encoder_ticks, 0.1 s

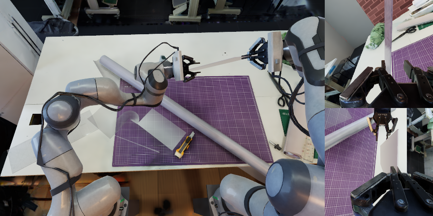R joints -27 -15 6 -121 48 115 36, 559 -345 439, 45 53 -72, 81 10 58, 4. L joints 31 67 -80 -110 -21 181 -53, 633 -175 279, 28 -92 -27, -83 -9 -55, 44. Camera 8 32 1056, 45 -1 -89, -3 -100 0
1744,1880,2119,676,2591,3356,2455,4,2406,2816,1137,794,1812,4110,1444,44

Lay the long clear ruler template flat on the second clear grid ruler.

1744,1880,2119,676,2591,3356,2455,0,2363,2846,1147,846,1817,4114,1448,44
